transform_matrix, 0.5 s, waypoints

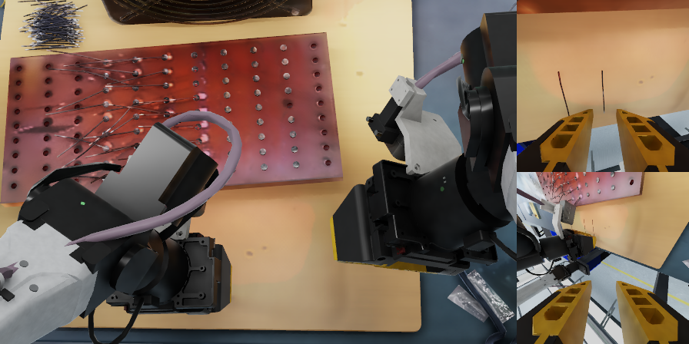R 241 -111 154, -17 60 -78, 0 -80 -61, 30. L 232 45 26, 0 -20 -98, 1 -98 20, 29. Camera 94 -89 864, 29 9 -95, 3 -100 -8
right matrix: 0.985 0.004 -0.171 0.241 0.107 -0.796 0.596 -0.111 -0.133 -0.606 -0.784 0.154; gripper: 0.030
left matrix: 1.000 0.009 -0.003 0.232 0.008 -0.979 -0.203 0.045 -0.005 0.203 -0.979 0.026; gripper: 0.029

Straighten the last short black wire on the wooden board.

right matrix: 0.985 0.004 -0.171 0.241 0.107 -0.795 0.597 -0.111 -0.134 -0.606 -0.784 0.154
left matrix: 0.997 0.003 0.083 0.231 0.018 -0.983 -0.181 0.057 0.081 0.182 -0.980 0.067; gripper: 0.030
